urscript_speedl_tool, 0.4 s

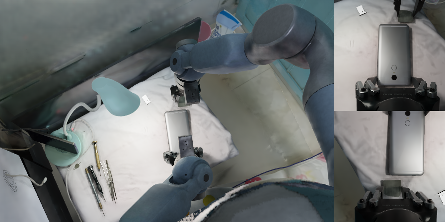R 57 1218 418, -2 100 -1, -99 -2 -14, 39. L 47 1229 251, -6 91 40, 99 0 13, 77. Camera 1305, 0 95 30, 100 0 0

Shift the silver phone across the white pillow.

speedl(in_tool([-0.006, -0.004, 0.015, 0.00, 0.00, 0.00]), a=5) # right
rq_move(196) # right
speedl(in_tool([0.000, 0.000, 0.000, 0.00, 0.00, 0.00]), a=5) # left
rq_move(120) # left
